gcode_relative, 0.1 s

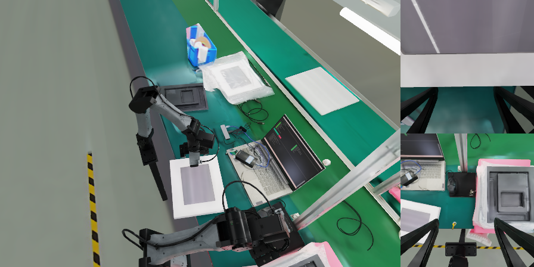R 277 -352 314, 47 2 -88, 2 -100 -1, 98. L 229 158 28, 3 6 -100, -98 22 -2, 98. Camera 48 -444 1075, 20 56 -81, 94 -34 -1

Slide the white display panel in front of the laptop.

T2 G91 G1 X-1.5 Y-5.8 Z1.0
